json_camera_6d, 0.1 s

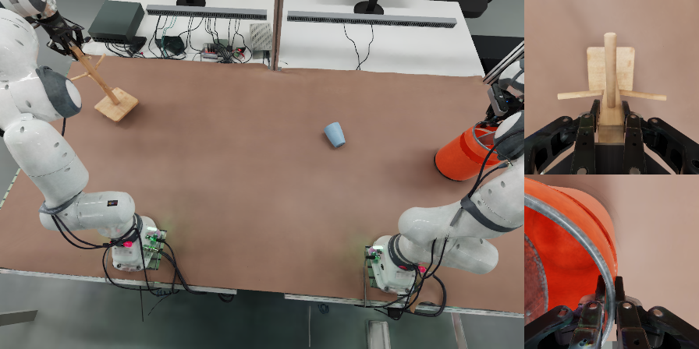R 933 -211 1053, -1 38 93, 5 -92 38, 6. L -743 -486 1017, -1 40 91, 54 -77 35, 26. Camera 1097, 1 -40 -92
{"right": {"position": [0.933, -0.211, 1.053], "rotation": [-0.999, -0.049, 0.009, 0.049, -0.924, 0.379], "gripper": 0.006}, "left": {"position": [-0.743, -0.486, 1.017], "rotation": [-0.843, -0.497, 0.208, 0.538, -0.768, 0.346], "gripper": 0.026}}

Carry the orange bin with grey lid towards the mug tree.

{"right": {"position": [0.934, -0.211, 1.049], "rotation": [-0.999, -0.051, 0.008, 0.050, -0.914, 0.403], "gripper": 0.000}, "left": {"position": [-0.743, -0.486, 1.017], "rotation": [-0.843, -0.497, 0.208, 0.538, -0.768, 0.346], "gripper": 0.000}}
